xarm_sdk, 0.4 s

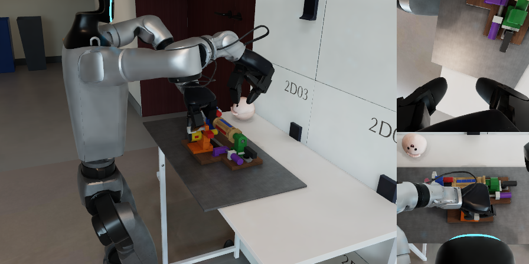R 331 -162 222, -23 -7 -97, 94 26 -24, 34, tips -16 63 128, -17 106 125, -50 44 59. L 257 -7 97, -7 1 -100, -8 -100 0, 13, tips 7 73 121, 9 93 127, 46 41 54. Camera -90 -920 514, 34 85 -40, 93 -37 1
right.set_servo_cartesian([331.1, -162.1, 222.0, -166.3, 0.1, 105.8])
right.set_gripper_position(308)
right.move_thumb(-15.9, 63.1, 127.8)
right.move_index(-16.5, 106.1, 125.2)
right.move_middle(-50.2, 43.9, 58.6)
left.set_servo_cartesian([256.6, -7.1, 96.7, -179.9, 4.3, -4.6])
left.set_gripper_position(120)
left.move_thumb(7.2, 72.9, 121.5)
left.move_index(9.0, 92.9, 126.7)
left.move_middle(46.0, 40.5, 54.2)

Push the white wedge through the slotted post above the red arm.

right.set_servo_cartesian([331.4, -162.3, 221.9, -166.3, 0.1, 105.8])
right.set_gripper_position(360)
right.move_thumb(-15.8, 63.7, 127.7)
right.move_index(-16.3, 105.2, 125.0)
right.move_middle(-50.2, 43.9, 58.4)
left.set_servo_cartesian([260.1, -7.1, 96.5, -180.0, 4.3, -4.5])
left.set_gripper_position(0)
left.move_index(9.1, 93.2, 126.9)
left.move_middle(46.0, 40.5, 54.1)
